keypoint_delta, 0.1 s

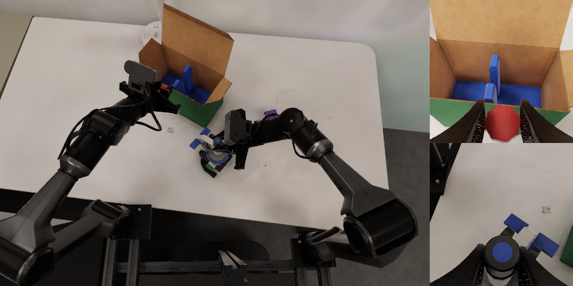R 12 687 249, -77 64 3, 6 2 100, 26. L -135 618 384, 35 57 74, 90 -1 -43, 28. Camera 878, 0 94 34, 100 0 0

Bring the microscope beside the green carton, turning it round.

R496500499500499529497497476 L500500500475500512525500488
